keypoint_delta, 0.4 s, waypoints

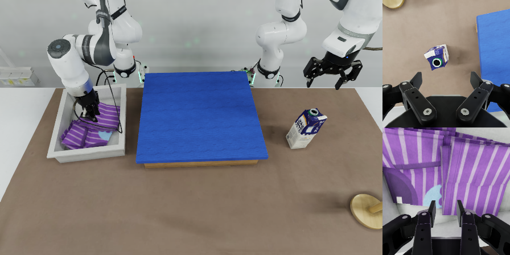R -395 775 609, -2 100 2, 6 -2 100, 35. L 437 547 558, 3 100 -2, -99 3 14, 88. Camera 882, 1 81 58, 100 -1 0

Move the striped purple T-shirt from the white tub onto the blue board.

R500508500502499492508501501
